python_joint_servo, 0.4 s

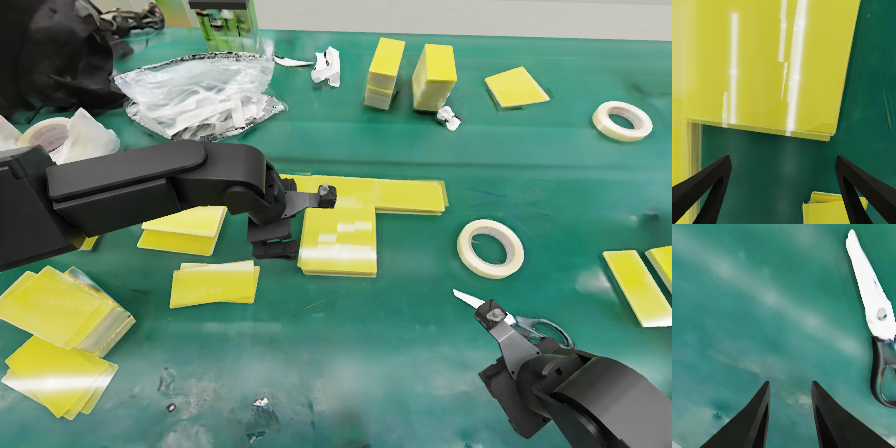R joints -26 57 105 -141 -22 -64 66, 253 -212 54, 21 5 -98, 54 -84 7, 32. L joints 50 -39 -78 101 54 -22 -67, 462 101 57, 3 -25 -97, -99 -11 0, 83. Torso joints 80. Base. Camera 220 25 525, 49 -1 -87, 3 -100 2
right.servo_j([-0.457, 1.002, 1.841, -2.464, -0.384, -1.111, 1.160])
right.gripper.move(0.032)
left.servo_j([0.868, -0.676, -1.362, 1.767, 0.939, -0.388, -1.170])
left.gripper.move(0.083)
torso.move(0.080)
base.move(0.000, 0.000, 0.000)

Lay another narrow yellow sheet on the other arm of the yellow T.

right.servo_j([-0.315, 0.818, 1.858, -2.433, 0.078, -1.314, 1.484])
right.gripper.move(0.038)
left.servo_j([0.822, -0.841, -1.350, 1.871, 0.923, -0.403, -1.115])
left.gripper.move(0.084)
